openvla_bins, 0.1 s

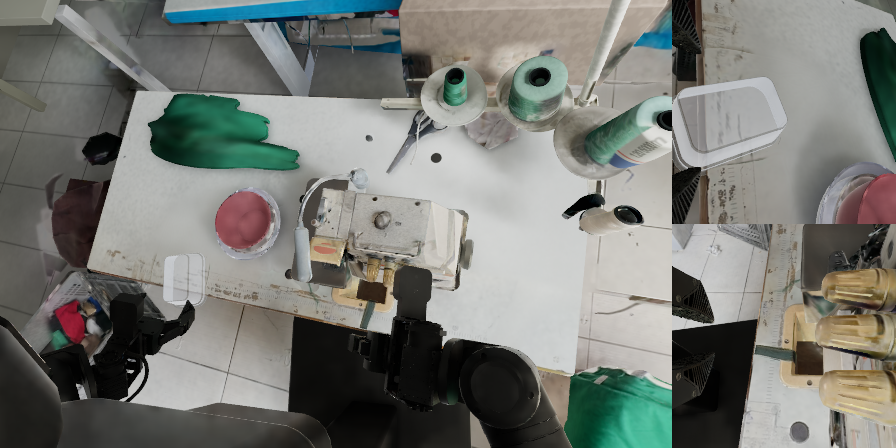R 61 220 711, -18 19 97, 97 19 14, 29. L -390 165 907, 2 -42 91, 98 18 6, 95. Camera 858, -26 -20 -94

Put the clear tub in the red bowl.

128 128 128 128 128 128 80 128 130 127 136 119 136 254
